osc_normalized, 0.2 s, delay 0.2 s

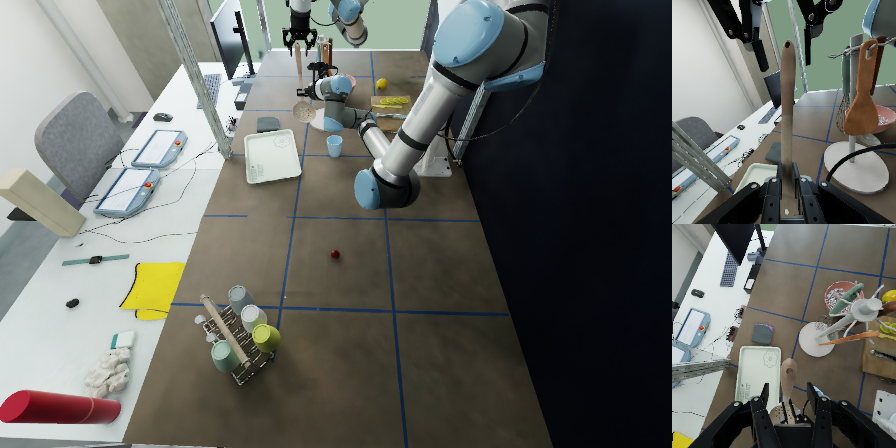R 577 -145 437, 17 -14 -98, -96 -27 -13, 61. L 566 -59 308, 56 -68 -48, -83 -48 -28, 17. Camera 388 1139 999, 2 -58 -81, -100 -2 -1

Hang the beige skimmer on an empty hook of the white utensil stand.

[0.000, -0.003, -0.007, 0.000, 0.000, 0.000, 0.82, 0.000, 0.000, 0.000, 0.000, 0.000, 0.000, 1.00]
